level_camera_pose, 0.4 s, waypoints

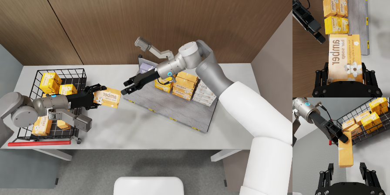R -96 581 340, -89 40 -21, 3 52 86, 57. L -191 608 321, 68 56 47, -32 81 -49, 63. Camera 879, -3 89 45, 100 3 0
R476645335411540479503552586057 L452652330568556547468581451063

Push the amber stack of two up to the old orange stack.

R463652331410538480502551586058 L452652330568556547468581450022
